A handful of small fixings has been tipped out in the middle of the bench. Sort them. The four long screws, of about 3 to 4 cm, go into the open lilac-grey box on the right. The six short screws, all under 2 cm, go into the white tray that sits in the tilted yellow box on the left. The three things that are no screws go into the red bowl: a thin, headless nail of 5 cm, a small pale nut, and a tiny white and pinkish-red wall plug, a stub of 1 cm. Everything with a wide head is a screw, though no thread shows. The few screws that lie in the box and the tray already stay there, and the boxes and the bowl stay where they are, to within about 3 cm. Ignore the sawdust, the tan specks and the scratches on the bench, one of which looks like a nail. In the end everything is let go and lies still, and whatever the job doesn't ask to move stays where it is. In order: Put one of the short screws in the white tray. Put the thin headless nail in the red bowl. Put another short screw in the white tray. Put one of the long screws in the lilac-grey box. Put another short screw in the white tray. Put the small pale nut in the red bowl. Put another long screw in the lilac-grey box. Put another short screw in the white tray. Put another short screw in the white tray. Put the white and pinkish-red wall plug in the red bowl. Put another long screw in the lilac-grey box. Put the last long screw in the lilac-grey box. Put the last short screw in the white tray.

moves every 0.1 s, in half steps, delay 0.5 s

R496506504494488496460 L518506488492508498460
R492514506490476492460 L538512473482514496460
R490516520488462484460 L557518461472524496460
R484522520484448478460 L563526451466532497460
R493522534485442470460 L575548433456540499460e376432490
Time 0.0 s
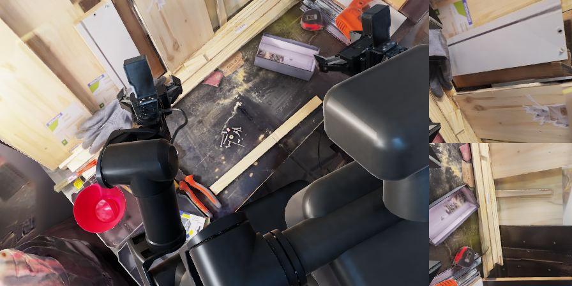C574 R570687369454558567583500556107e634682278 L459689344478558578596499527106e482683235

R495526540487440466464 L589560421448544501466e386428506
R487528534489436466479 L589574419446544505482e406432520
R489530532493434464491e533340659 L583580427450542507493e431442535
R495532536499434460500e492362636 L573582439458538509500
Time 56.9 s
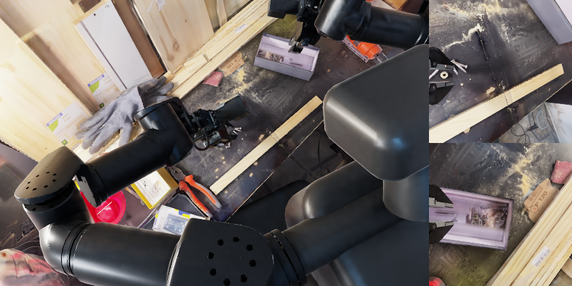C574 R558719385484599503516500599018e626656346 L513731323551584518534500406016e440638257

L508522506500502498500
L510526504
L506526500
L504520498
L502516498
L500512500
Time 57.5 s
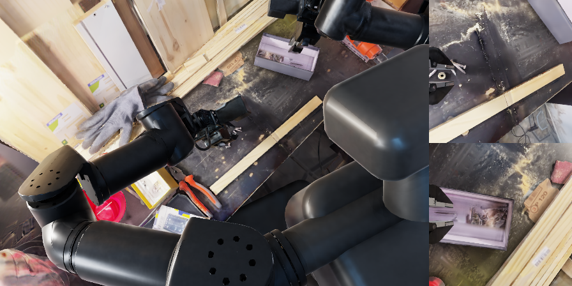C574 R558719385484599503516500599018e626656346 L513732324551584519534500406016e440640258

L500510500
L500508500
L500506498
L500504498502500500484
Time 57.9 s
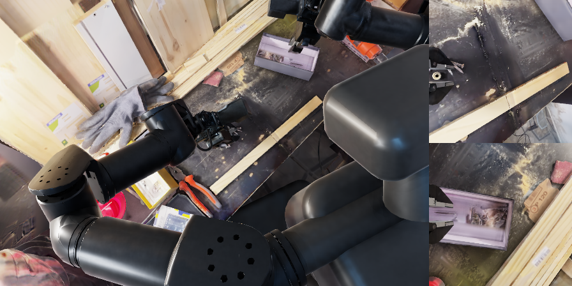C574 R558719385484599503516500599018e626656346 L514736324552584518534500406016e442642260

L500502498500500500484
L500502496498500500491
L500504496498500502491
L500504496498500502491
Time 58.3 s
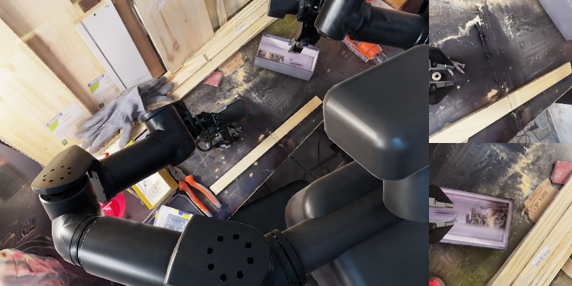C574 R558719385484599503516500599018e626656346 L514738324552584518533500406016e442643260

L500502496
L498502496
L498502496
L500502496
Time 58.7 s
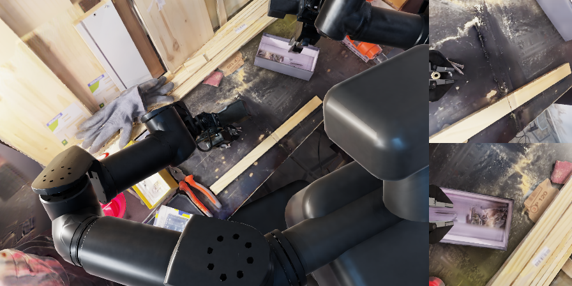C574 R558719385484599503516500599018e626656346 L514738325552584519533501406010e442643260

L500502496
L498502498
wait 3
L492482494498500502491
L486462490496500506491
L464444487496500518491
L446438479492500528491
L446448479492500528491
L452462483494502526491
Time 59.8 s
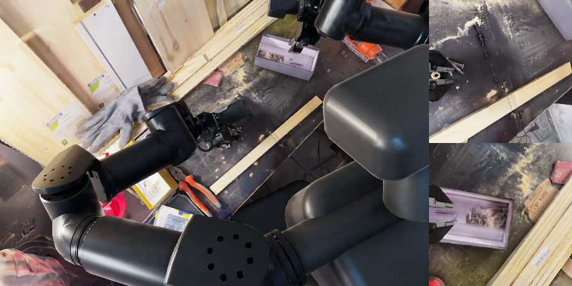C574 R558719385484599503516500599018e626656346 L514737323551585517534499406010e442641260

L468478489496502518491
L482486496498502510491
L494492500
L500494502
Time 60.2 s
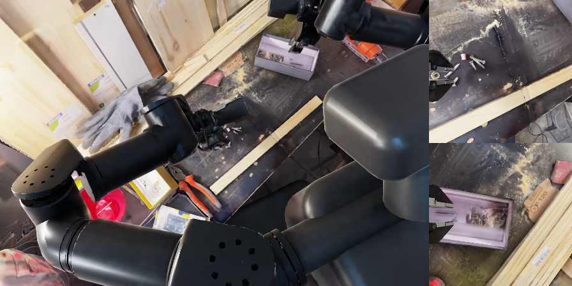C574 R558719385484599503516500599018e626656346 L504728318535593512534499406010e439635259

L502496504
L502496504
L502496504
L502496504
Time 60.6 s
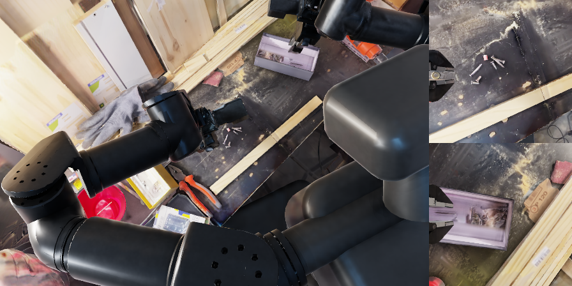C574 R558719385484599503516500599018e626656346 L499726316526596509534499406010e438631260

L502496504
L500498504
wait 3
R486500482498488500491 L480488488500498500491
R471500462498476498491 L460476475500494502491
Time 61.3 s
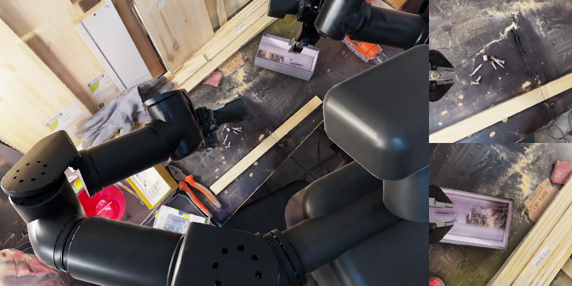C574 R558719385484599503516500599018e626656346 L499725316526596509533500406010e437630259

R451500439500462496494 L427464457500490504491
R437500425502452496500 L411456443498490506491
R425500411502442496500 L393456434498488506491
R420502405502440494500 L387456430498488506491
R418504403504438494500 L379466426498484506491
R418506403504438494500 L381470426498484506491
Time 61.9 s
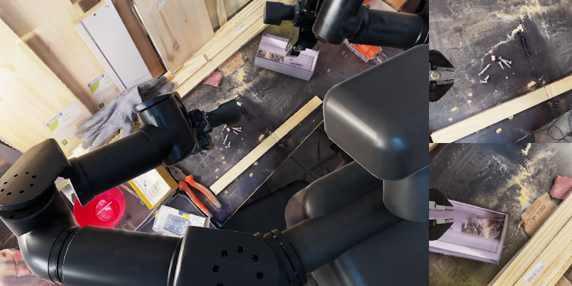C574 R553719378486599499501501600009e624654347 L491721311525596509536500407010e435627250

R420510403506438496500 L379480422496484506491
R420512405506438496500 L377486422498484506491
R422520403506440496500 L377496420498482506491
R420524407506440496500 L375500422496482506491
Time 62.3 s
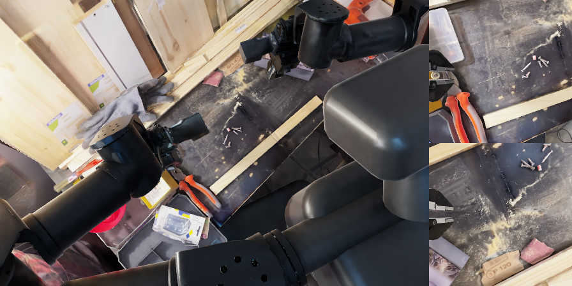C574 R537720359491599495460501592009e614651351 L468712297520598510544500410010e434619225

R435530419504450496500 L395542432496486504491e510482480
R445534435506460498500 L411582443496488504491e490490514
R463534459504474498500 L455600457494494502491
R478530474502484500500 L488596478
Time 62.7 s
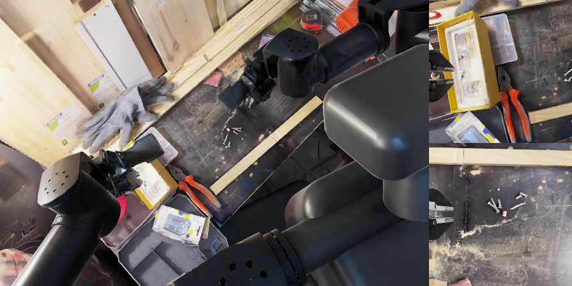C574 R521723339496600496425500566009e599649351 L444709282515598510552501415010e440616204

R492518490502494500500 L506570492
R498508494 L504546492
L502522496
L502510496
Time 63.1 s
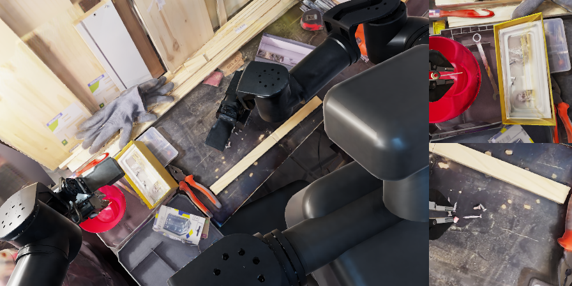C574 R510730325499600497409500541009e585649348 L426721272511599510559502419010e441615201

L502504498
L502502498
hold
hold
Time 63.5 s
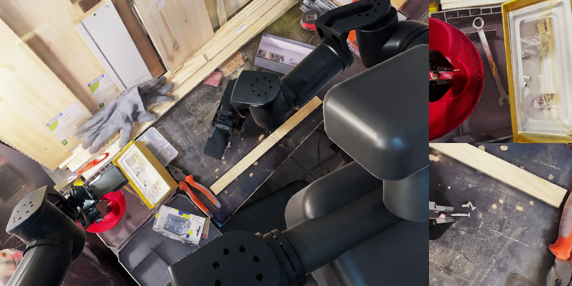C574 R509732324499600498408500538009e583650346 L426731271511599509558501419010e439617206

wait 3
R498510494 L502500500498500500514
R496522488 L502500500498500500510
R498528486 L500482500500500500507
R500526490 L498466500
R500520496 L494444502
R500516498 L496430504
R500512500e506516490 L494434504
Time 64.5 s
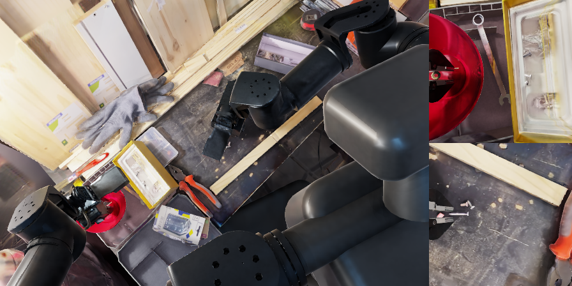C574 R509734323499600498408500538009e582651345 L427732271511599508558500419019e439617206

R500510500e508518490 L496446504
R502508498498500500491 L496464504
R502502500498500500491 L496476504
L496488502
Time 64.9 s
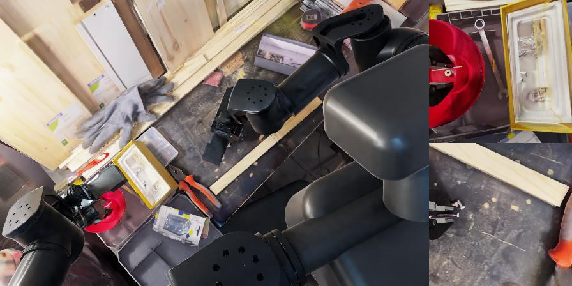C574 R509738322499600498408500538009e582653343 L427722270512599508558499419019e441616202

L496496500
L496498500
L496498500
hold
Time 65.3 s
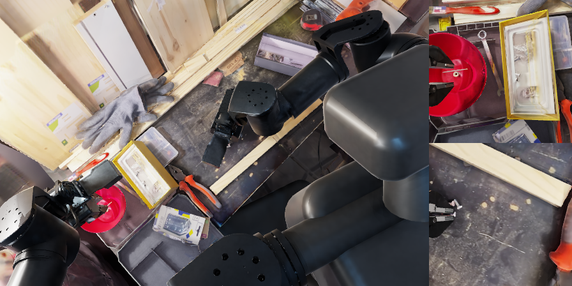C574 R508739322499600498407500537005e582655342 L427714271512599508558500419019e443614198

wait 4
R504480506496502502496
R508458514492502504496
R519442542478508510496
R531438561466512517496
R535454577468514519496
R533470565470514517496
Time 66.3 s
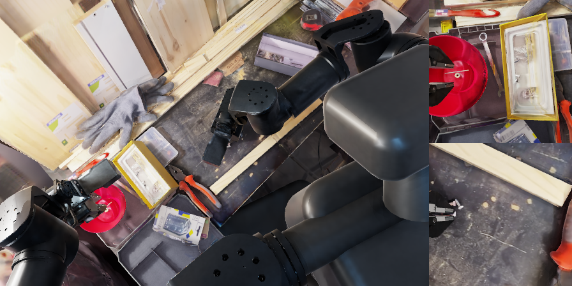C574 R509738322499600496408501538005e586654344 L427714271511599508559500419019e443614197

R525486544480510510496
R517494532490508506496
R506498512496502502496
R502502508
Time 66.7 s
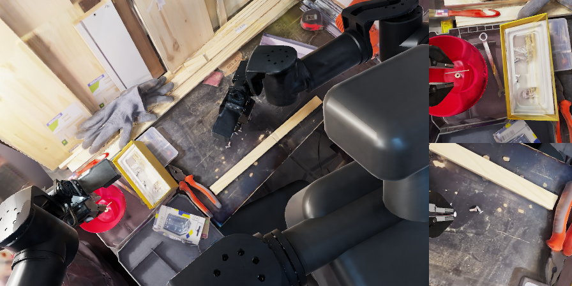C574 R514727331489596476409500542005e599652350 L426714271511599508559500419019e443614197

hold
hold
R516498522502516498496 L524494512498502500506
R533494541504530498496 L546488525498502500506
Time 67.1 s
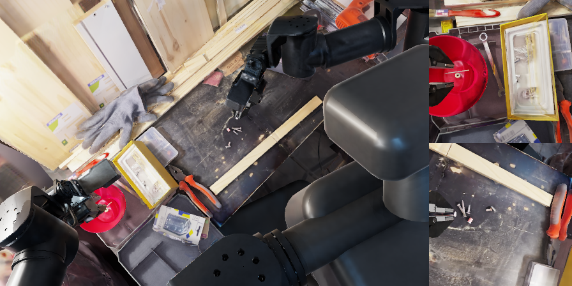C574 R518725337482593467412500547005e609651351 L426714271511599508559500419019e443614197

R557490567508548494496 L583484549500506502500
R573486583510560492496 L605482560500506502500
R586484595508568490496 L627486572500510502492
R592484600508574490496 L633490574498510504492
R594486604506576488496 L639506574498514502494
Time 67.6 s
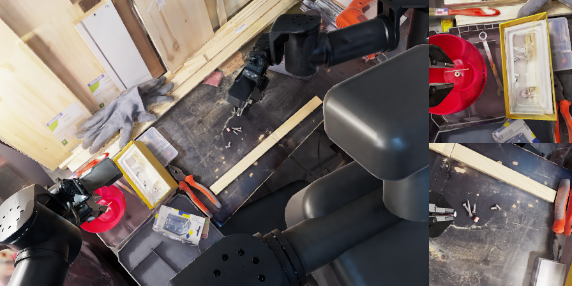C574 R521724341480593470417500556005e613651351 L430712273511599507559499419023e442614200

R594488602504576486496 L635516576498518502500
R590504605502576486496 L631530572498518504500
R588520601500574486496 L631540572498518504500e521590662
R557554561498548492496 L629554566496518502500e546606647
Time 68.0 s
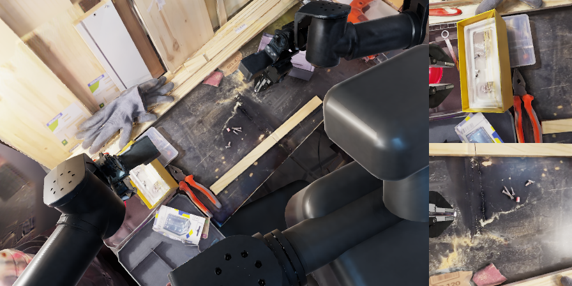C574 R537721361477597488454500589005e624650350 L452710285507600505557500418018e437618214

R524576524498522498496 L633564562496518500500
R510568500498506498496 L611566548496516500500
R504548494 L591562540498512500500
R500522496 L556550523498508502500
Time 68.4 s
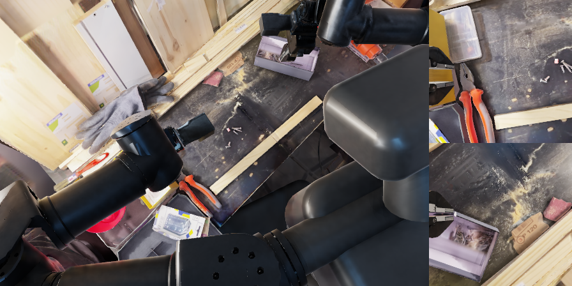C574 R557721383485599502507499600005e628653347 L477715300503600503548501412017e436628245

R500508496 L538540511498506500500
R500500502 L518522504
L508508498e502494510
L504502500e500492508
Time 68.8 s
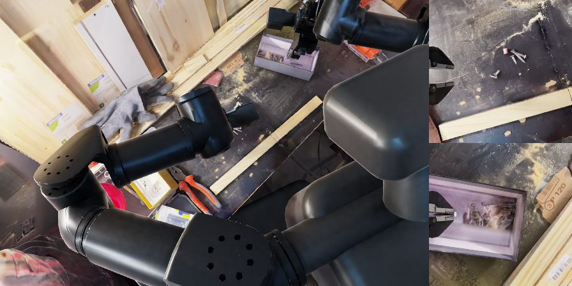C574 R559733386486599503515499599005e626658344 L499728312502600502539501408017e446643267

hold
hold
L504502498
L504502498
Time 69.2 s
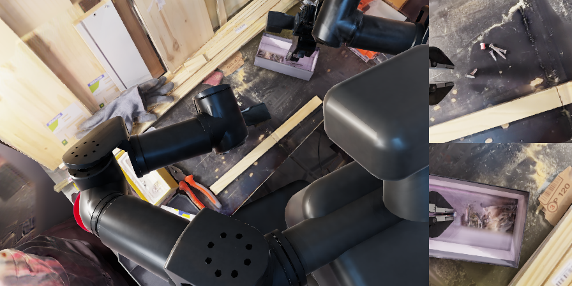C574 R559734385486599502516500599005e626659344 L503733313502600500537500407017e451647273

hold
hold
hold
R500500500500500500515 L506512502
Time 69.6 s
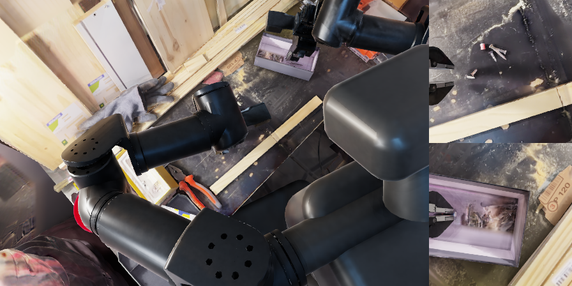C574 R559734386486599502516500599005e626659344 L503732314502600501537500407017e451647273

R500500500498500500515 L512522504
R500486500498500500512 L510526502
R500470498 L506524502
R500452500 L502520502
R500442500 L500516502e502492512
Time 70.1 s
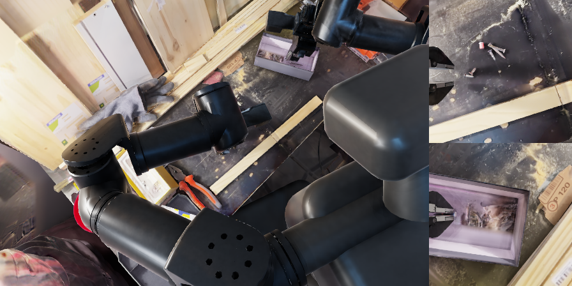C574 R559734386486599502516500599007e626658344 L504733314502600501537500407017e451647274

R500444502 L498512500e500488514
R500452502 L494508504
R500470500 L496504504500500502483
R500480500 L498502502500500500483
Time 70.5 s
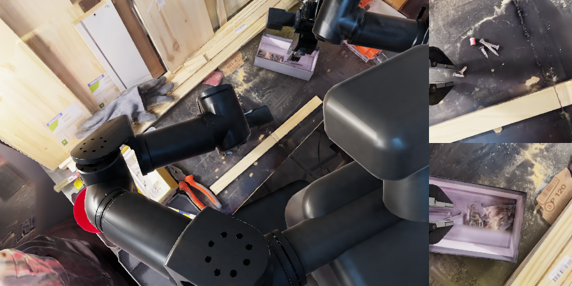C574 R560729385486599501516501599018e626656345 L506738314502600500537500407017e453649275

R502492498 L500502496498500500492
L500502496498500500495
L500502496498500500495
L500502496500500500495
